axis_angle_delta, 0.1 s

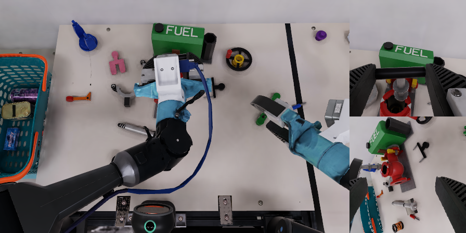R 260 -210 198, 68 45 -58, -29 -56 -77, 87. L 399 -8 191, 93 -2 -36, 2 -100 10, 64. Camera 106 -15 709, 28 1 -96, 0 -100 -1

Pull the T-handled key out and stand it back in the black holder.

right position: 0.0 0.0 0.0; gripper: 8.8
left position: 1.7 -2.3 1.2; rotation: -0.38 -0.08 -0.92 6.3; gripper: 2.4
